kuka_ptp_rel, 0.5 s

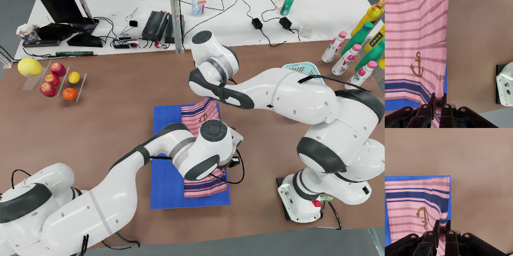R joints -65 -18 105 -110 11 108 37, 394 -145 279, -1 -17 -99, -2 -99 17, 12. L joints 31 -42 -101 -100 -48 113 -55, 57 -144 279, 0 -18 -98, -3 -98 18, 12. Camera -193 -24 1134, 45 -1 -89, -7 -100 -2

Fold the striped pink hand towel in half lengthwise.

R: PTP_REL {A1 20.40, A2 8.43, A3 -19.97, A4 3.49, A5 -12.86, A6 -12.83, A7 3.96}
R: GRIP(0.4)
L: PTP_REL {A1 6.89, A2 -1.16, A3 -0.59, A4 13.69, A5 -2.52, A6 -4.13, A7 -2.96}
L: GRIP(0.0)
